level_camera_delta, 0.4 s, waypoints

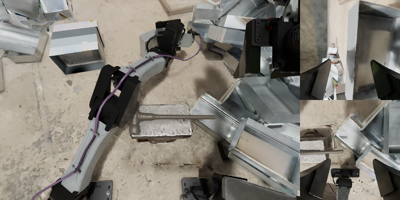R 262 257 202, 0 89 45, 100 0 0, 87. L 63 430 569, 11 23 97, 18 95 -25, 81. Camera 559, 2 90 44, 100 -2 0

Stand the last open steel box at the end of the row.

R500500500 L498501504499502501501
